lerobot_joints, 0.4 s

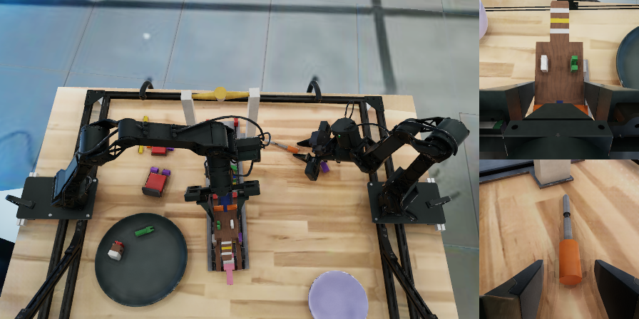R joints -45 94 9 50 -20 -16, 176 -203 22, 30 78 -55, 93 -36 -1, 38. L joints 14 124 103 -66 46 -87, -72 20 139, -72 -12 -68, -9 99 -9, 59. Camera -307 -1 1037, 40 -1 -92, 1 -100 2
{"right_j1.pos": -45.5, "right_j2.pos": 94.2, "right_j3.pos": 9.1, "right_j4.pos": 49.7, "right_j5.pos": -20.2, "right_j6.pos": -15.6, "right_grip.pos": 47, "left_j1.pos": 13.7, "left_j2.pos": 123.9, "left_j3.pos": 103.1, "left_j4.pos": -66.3, "left_j5.pos": 46.1, "left_j6.pos": -86.6, "left_grip.pos": 73}

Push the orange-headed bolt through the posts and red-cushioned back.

{"right_j1.pos": -44.9, "right_j2.pos": 98.8, "right_j3.pos": 10.6, "right_j4.pos": 53.1, "right_j5.pos": -19.8, "right_j6.pos": -15.1, "right_grip.pos": 47, "left_j1.pos": 13.7, "left_j2.pos": 123.9, "left_j3.pos": 103.1, "left_j4.pos": -66.3, "left_j5.pos": 46.1, "left_j6.pos": -86.6, "left_grip.pos": 22}
